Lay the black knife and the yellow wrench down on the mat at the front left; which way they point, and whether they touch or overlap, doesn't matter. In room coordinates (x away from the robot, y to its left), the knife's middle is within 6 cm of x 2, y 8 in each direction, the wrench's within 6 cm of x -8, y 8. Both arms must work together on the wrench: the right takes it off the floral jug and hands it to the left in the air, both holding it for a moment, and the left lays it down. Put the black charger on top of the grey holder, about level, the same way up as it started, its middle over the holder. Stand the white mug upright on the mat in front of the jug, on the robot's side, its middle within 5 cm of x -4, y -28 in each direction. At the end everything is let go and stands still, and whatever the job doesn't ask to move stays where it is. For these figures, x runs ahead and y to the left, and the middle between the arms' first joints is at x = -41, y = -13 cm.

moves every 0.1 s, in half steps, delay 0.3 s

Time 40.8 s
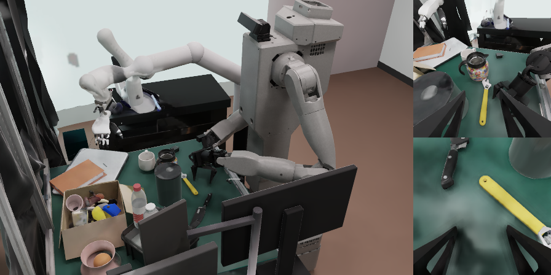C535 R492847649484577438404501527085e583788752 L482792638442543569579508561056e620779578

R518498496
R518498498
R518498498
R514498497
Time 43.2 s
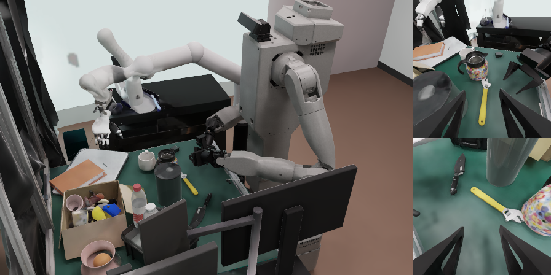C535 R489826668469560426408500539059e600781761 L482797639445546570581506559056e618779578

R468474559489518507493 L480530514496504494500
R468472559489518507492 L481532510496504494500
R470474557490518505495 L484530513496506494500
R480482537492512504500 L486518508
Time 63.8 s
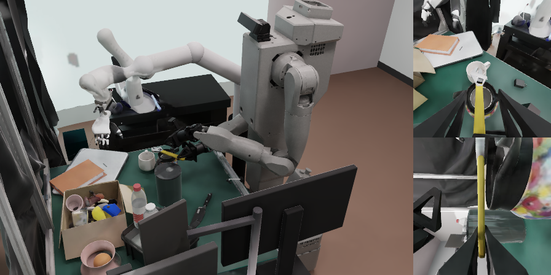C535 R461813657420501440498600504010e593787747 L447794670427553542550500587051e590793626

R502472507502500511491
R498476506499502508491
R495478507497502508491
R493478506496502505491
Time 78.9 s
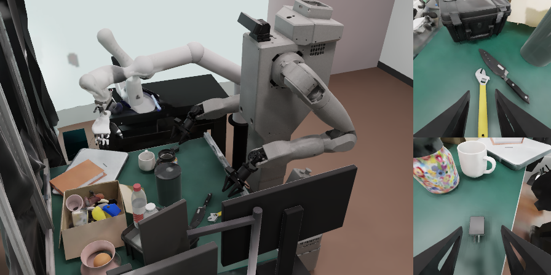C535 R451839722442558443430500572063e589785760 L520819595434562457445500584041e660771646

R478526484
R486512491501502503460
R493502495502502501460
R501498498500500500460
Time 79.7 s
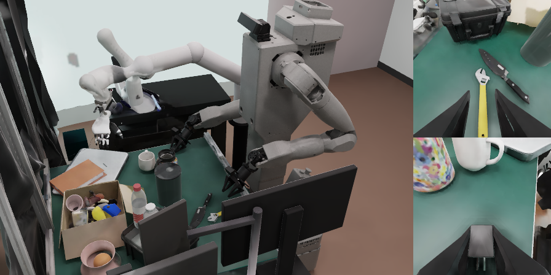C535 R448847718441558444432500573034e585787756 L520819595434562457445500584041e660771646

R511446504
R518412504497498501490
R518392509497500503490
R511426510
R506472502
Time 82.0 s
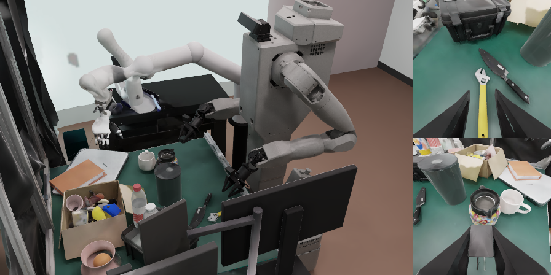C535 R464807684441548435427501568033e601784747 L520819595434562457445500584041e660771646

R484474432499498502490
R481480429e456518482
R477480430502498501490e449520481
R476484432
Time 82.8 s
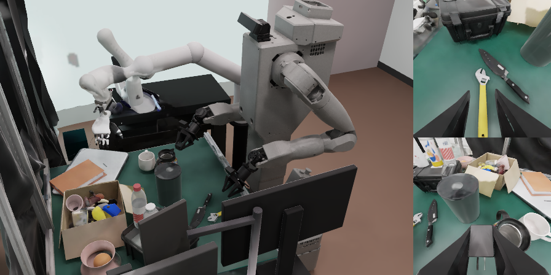C535 R460798657443548433424500565033e589789737 L520819595434562457445500584041e660771646

R475482429502498501490e446512467
R476482432
R474480431500498500490
R477482428500496500490
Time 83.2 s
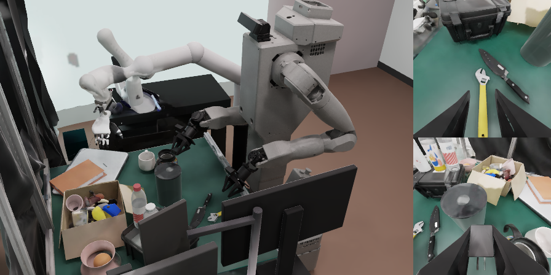C535 R456796641445549432422500563033e579792728 L520818595434562457445500584041e660771646

R478482426
R476492432503498499490
R478502432506498496490e445500463
R485512448507498494490e452500480
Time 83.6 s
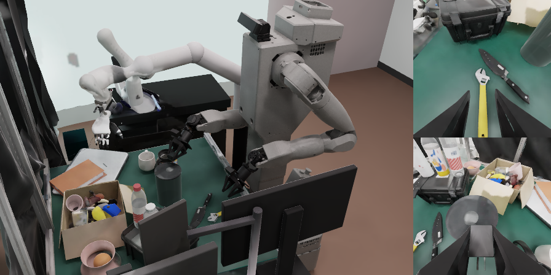C535 R452794627447549431421501561033e570793720 L520818595434562457445500584041e660771646

R487518465506498496490
R488524485508502496490
R490526492508502495490
R496516492505500498535
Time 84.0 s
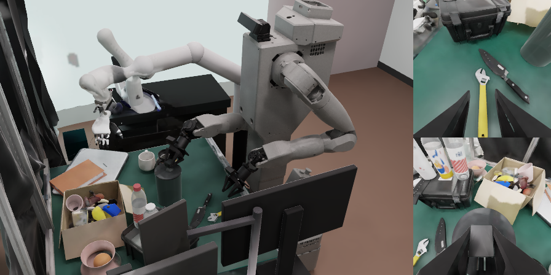C535 R451795616450553431419501559033e564793715 L520818595434562457445500584041e660771646

R497502497502500501535
R498498499500500500531
R498496499500500500511
R498496499
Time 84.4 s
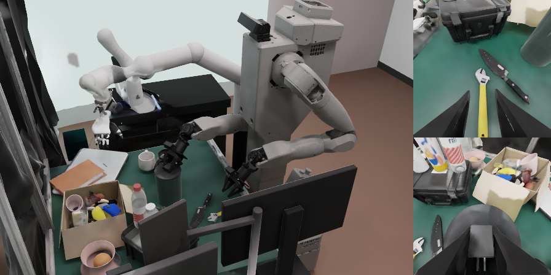C535 R449801617451558435420501560056e562793714 L520818595434562457445500584041e660771646

R498496499
hold
R502472505497500503500
R505446510494500504500
R509416529488500510500e507504534
R511406547482500515500e514504548
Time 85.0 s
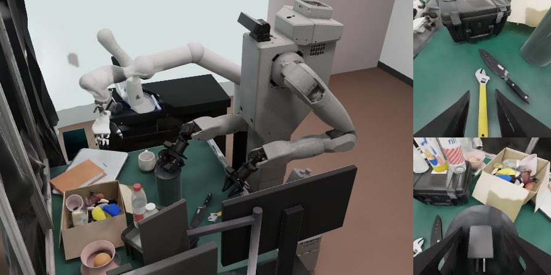C535 R449799617451557434420501561066e562793715 L520818595434562457445500584041e660771646

R508444541490500511500
R503492522
R503512503
R503506497
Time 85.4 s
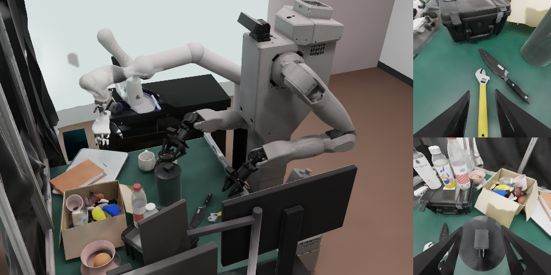C535 R451781622446546429420500561066e563793718 L520818595434562457445500584041e660771646

R503504499
hold
hold
R489516513501502498500e499500504
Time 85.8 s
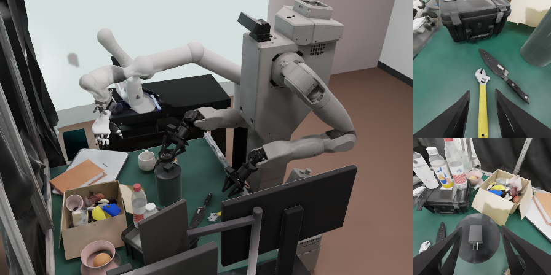C535 R450783623446547430421500561066e563793721 L520818595434562457445500584041e660771646

R455550554507506494500e484502520
R413594609515512488500e466502541
R371626676523522485500e449502564
R357630720525526484500e439498578
R368610733521526482500e439494578
R387584721516526485500e444492571
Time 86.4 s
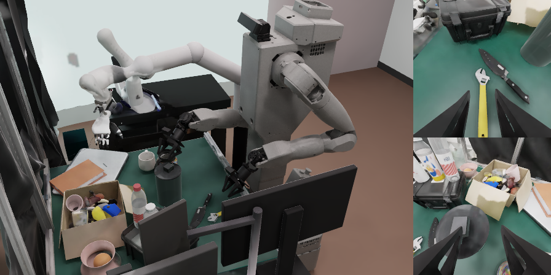C535 R437798640445555437425501566066e559793726 L520818595434562457445500584041e660771646

R414556683511522487500e455490558
R448530617507512492500e471492538
R481512546e487496517
hold
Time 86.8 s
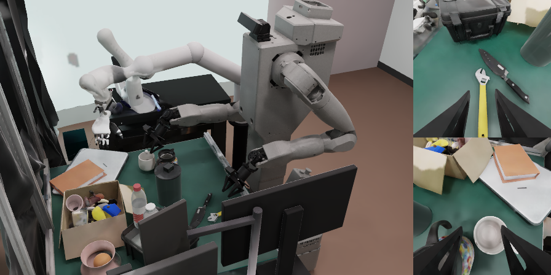C535 R413817685442568455439500579066e550793738 L520818595434562457445500584041e660771646

R503500491
hold
hold
hold
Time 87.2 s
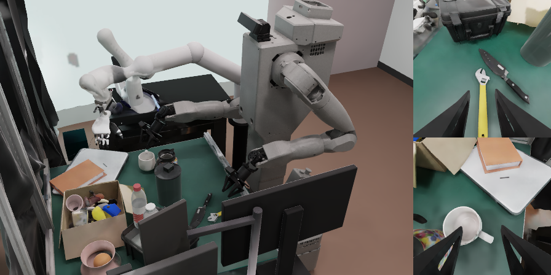C535 R411818691443570457440500580066e547792742 L520818595434562457445500584041e660771646

R491514490503498497473
R483528481505494493473
R477538475507494494484
R477540481507494494500
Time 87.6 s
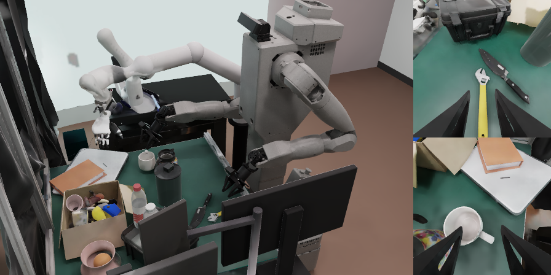C535 R411818690443570457440500580056e545792742 L520818595434562457445500584041e660771646

R482536491505498498500
R485530499
R492528499
R494528498
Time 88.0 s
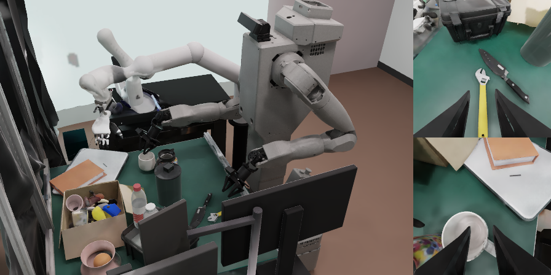C535 R408826685449574456437501577038e541791740 L520818595434562457445500584041e660771646

R497520497501500498461
R499508497500500500461e501502485
R498498499500500500475e502502488
R502498494498500499489
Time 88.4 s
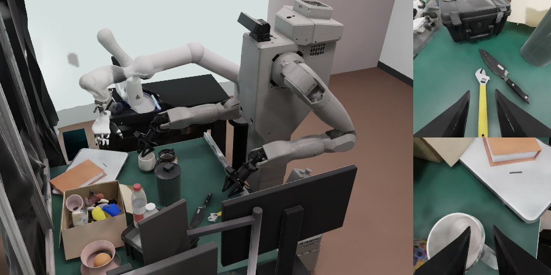C535 R407831686448574457437501578025e539791739 L520818595434562457445500584041e660771646

R502500494498498499489
R501500496500498500489
R496470499497500503490
R492440499493500506490
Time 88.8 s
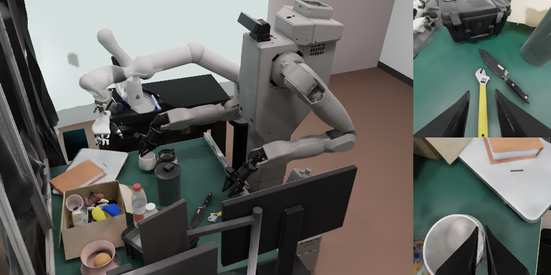C535 R406831686448574458437500577012e540791738 L520818595434562457445500584041e660771646

R496408501490502511490
R492380504489504517490
R499368508485508522490
R509368505483510524490
R516370502482512525490e547510458
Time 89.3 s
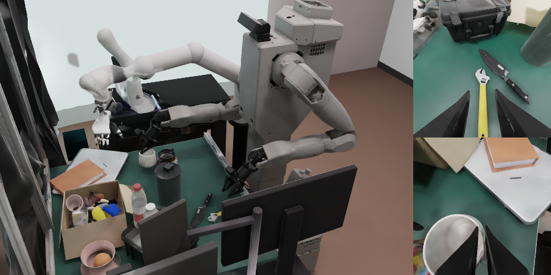C535 R407818685445570455437501578012e542792737 L520818595434562457445500584041e660771646

R520372497482512525490e544508450
R513418494489506517490
R505462491495500509490
R497490501
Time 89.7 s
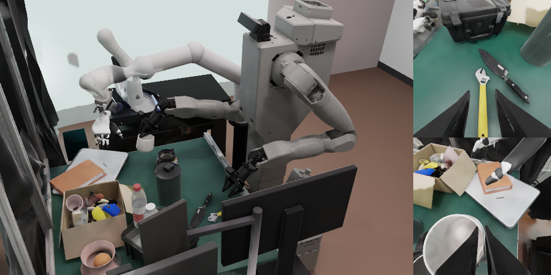C535 R408795687431555453444500583012e547793734 L520818595434562457445500584041e660771646

R495494509
R495488507
R496490505
R497490503
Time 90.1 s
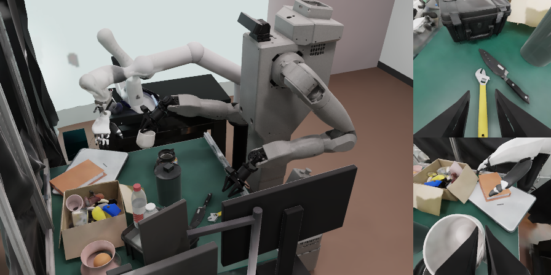C535 R410791685430552452444502583012e550793731 L520818595434562457445500584041e660771646

R497492501
R498494499
hold
hold
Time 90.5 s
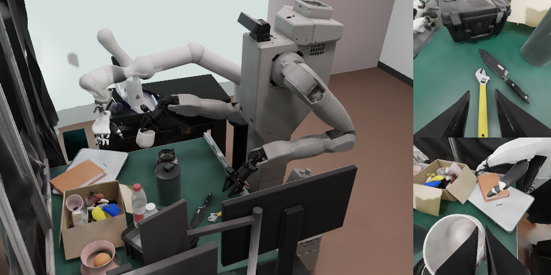C535 R409790686429552452444501583012e550793731 L520818595434562457445500584041e660771646

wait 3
R523500500500502500490
R549500501500506500490
R570504500498506499490
R582516496497506497490
R584518499499506497490
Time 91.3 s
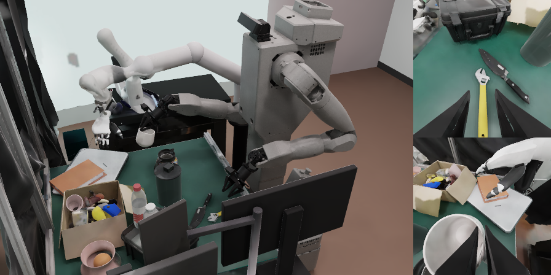C535 R413787687426550454447499585012e556793730 L520818595434562457445500584041e660771646

R581514500499508497490
R578506497498506499490
R579506495498506499490
R580508497498506499490e588484509
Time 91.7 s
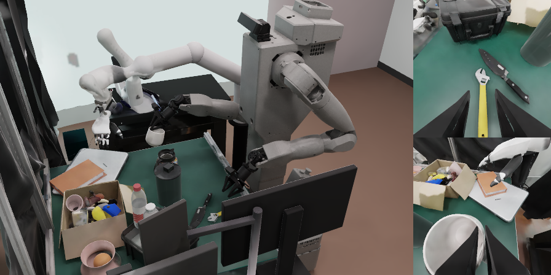C535 R428789689424550458451499587012e571793729 L520818595434562457445500584041e660771646

R581508500498508499490e588482515
R582510496
R580510502499506497490
R578514501501508498490
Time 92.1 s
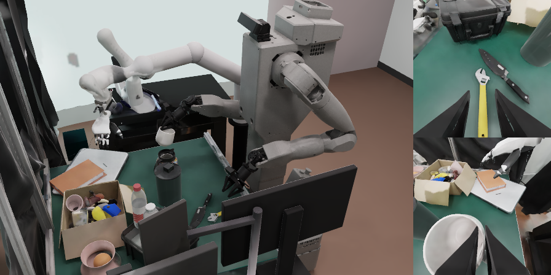C535 R440788688422549461455500589012e585790728 L520818595434562457445500584041e660771646

R580516495499506497490e585468523
R579526495500504494490e576466536
R576534502503504492490
R566544505504506489490
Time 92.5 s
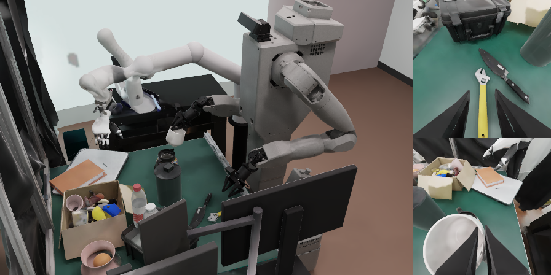C535 R454789688420549465460500592012e601785730 L520818595434562457445500584041e660771646

R561552501505506487490e549472524
R547564494506502483490e522486534
R537574492508498479490
R520582499509500476490
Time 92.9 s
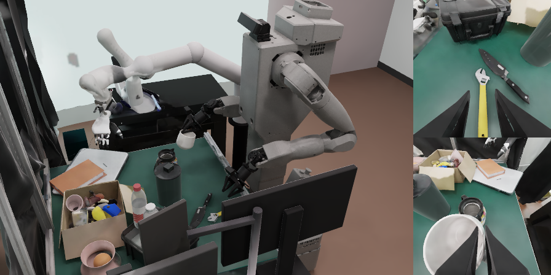C535 R466796689421554470464500593012e612780734 L520818595434562457445500584041e660771646

R511580500508502477490
R507576494508500479490e472514513
R507576494508500479490e468516518
R507572498509498480490
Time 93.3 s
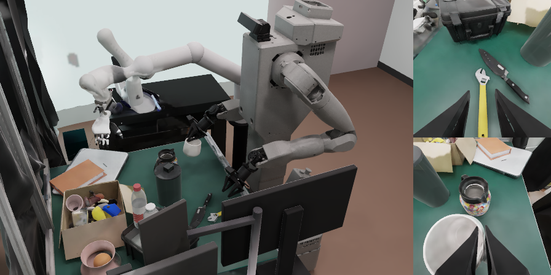C535 R471810687430566472463500593012e612780737 L520818595434562457445500584041e660771646

R505568498506498483490
R507552494504500489490
R506542496501500492490
R507534498501500492490e487504517
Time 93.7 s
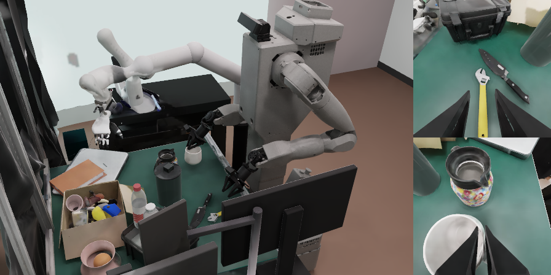C535 R471823688438575476463499593012e608782738 L520818595434562457445500584041e660771646

R505534498503500492490e484506522
R505522498504498495527
R506514502503498497527
R506508500501500498523
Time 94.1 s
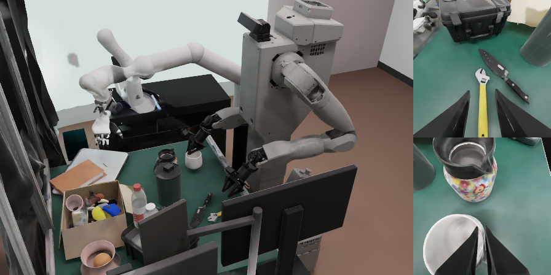C535 R472829687441577477464501593012e605783738 L520818595434562457445500584041e660771646

R508512501501500496505
R510514502
R512514502
R510512502
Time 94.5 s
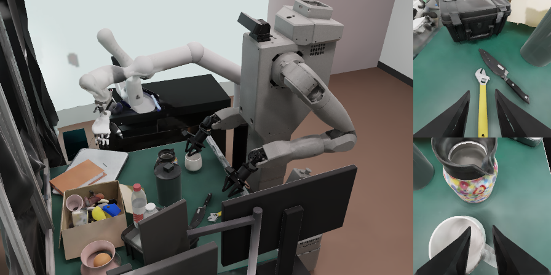C535 R471829687440577477463500593037e604784740 L520818595434562457445500584041e660771646

R510492502499500502500
R508470501498500506500
R515446506496500511500
R517428506494500517500
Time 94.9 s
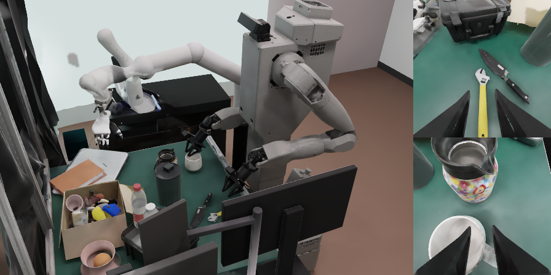C535 R471829687441577477463500593037e605783741 L520818595434562457445500584041e660771646

R527422512492500521500e547468545
R536426513492500523500e554460552
R526458512495498513500
R514490509
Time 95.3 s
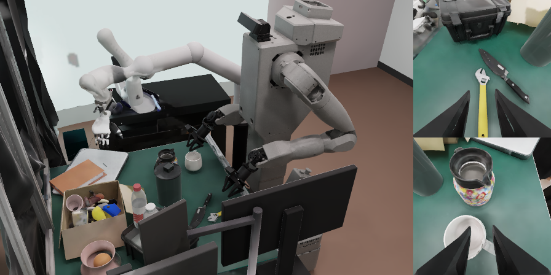C535 R474816687433569474464500593037e610780744 L520818595434562457445500584041e660771646

R501504503
hold
hold
hold
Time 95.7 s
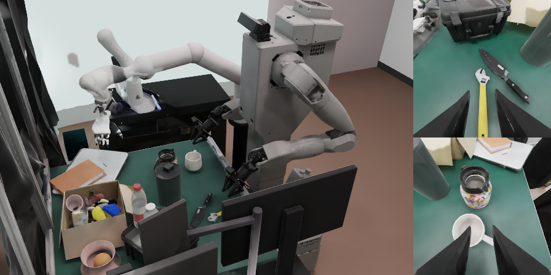C535 R477810689429564472463500593037e615776749 L520818595434562457445500584041e660771646

hold
hold
hold
hold
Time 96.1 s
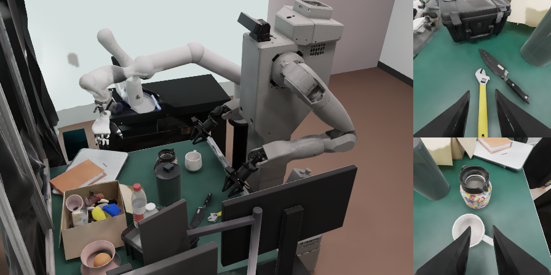C535 R477810689429564472463500593037e615776749 L520818595434562457445500584041e660771646

hold
hold
hold
hold
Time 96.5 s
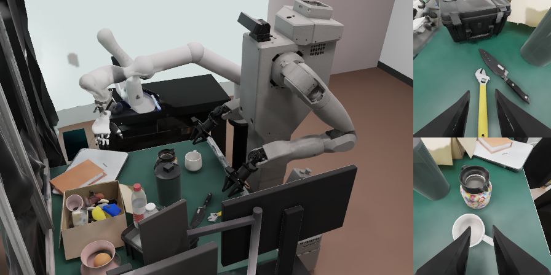C535 R477810689429564472463500593037e615776749 L520818595434562457445500584041e660771646

hold
hold
hold
hold
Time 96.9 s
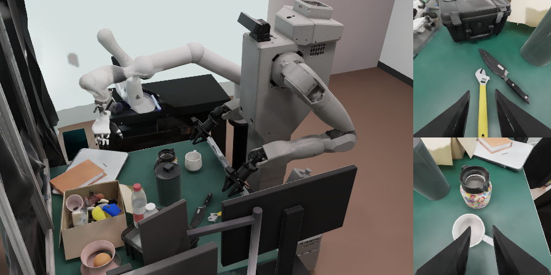C535 R477810689429564472463500593037e615776749 L520818595434562457445500584041e660771646

done
